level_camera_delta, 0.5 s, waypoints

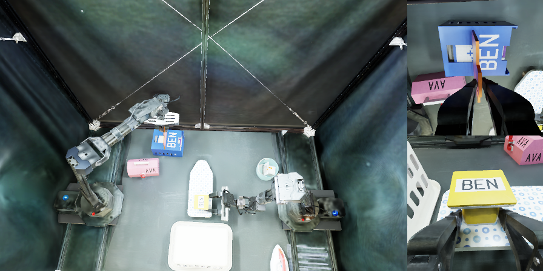R 33 1205 228, -98 21 5, 5 1 100, 44. L -160 1057 535, 2 100 4, 100 -2 -3, 4. Camera 1255, 2 90 43, 100 -2 0

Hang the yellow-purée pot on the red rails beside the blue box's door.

R498488503500500501484 L496505501499499502496
